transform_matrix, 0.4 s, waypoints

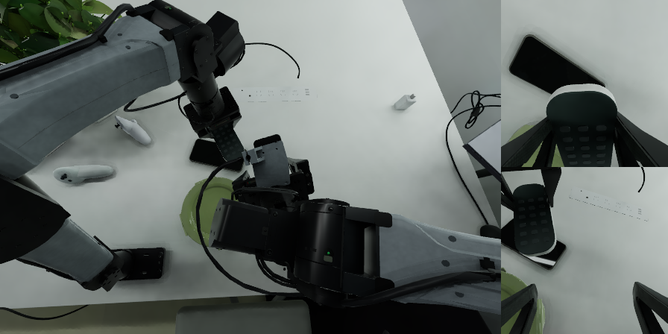R 185 -45 178, 75 4 -66, 22 -96 19, 88. L 310 60 131, 2 -11 -99, 42 -90 11, 54. Camera 69 3 552, 31 -3 -95, -4 -100 2
right matrix: 0.624 0.219 0.750 0.185 0.287 -0.957 0.040 -0.045 0.727 0.190 -0.660 0.178; gripper: 0.088
left matrix: 0.907 0.421 0.019 0.310 0.420 -0.901 -0.109 0.060 -0.029 0.107 -0.994 0.131; gripper: 0.054

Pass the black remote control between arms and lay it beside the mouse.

right matrix: 0.488 0.169 0.856 0.179 0.234 -0.971 0.059 0.018 0.841 0.172 -0.513 0.172
left matrix: 0.981 0.189 0.033 0.285 0.192 -0.971 -0.143 0.036 0.005 0.146 -0.989 0.151; gripper: 0.014
